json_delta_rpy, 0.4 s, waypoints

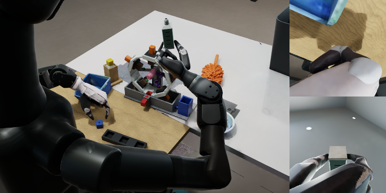R 490 -86 359, 75 53 39, -52 84 -14, 32, tips -14 87 168, -12 133 175, -20 99 121, -39 101 117, -57 106 111. L 333 121 41, -36 -33 -87, 66 -75 1, 42, tips 8 95 165, 7 156 177, 24 114 117, 31 107 108, 55 106 110. Camera -214 -485 834, 62 44 -65, 57 -82 -2

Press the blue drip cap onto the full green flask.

{"right": {"rotation": {"roll": 0.1, "pitch": 0.1, "yaw": 0.0}, "grip": 0.00, "thumb": {"thumb_x": 0.1, "thumb_y": -0.4, "thumb_z": 0.2}, "little": {"little_x": 0.0, "little_y": 0.0, "little_z": -0.1}}, "left": {"position": {"x": -7.3, "y": -7.5, "z": -22.8}, "rotation": {"roll": -0.3, "pitch": 0.4, "yaw": -0.3}, "grip": 0.57, "thumb": {"thumb_x": 0.0, "thumb_y": 0.8, "thumb_z": -0.2}, "index": {"index_x": 0.0, "index_y": -0.1, "index_z": 0.0}, "little": {"little_x": 0.0, "little_y": 0.0, "little_z": -0.1}}}
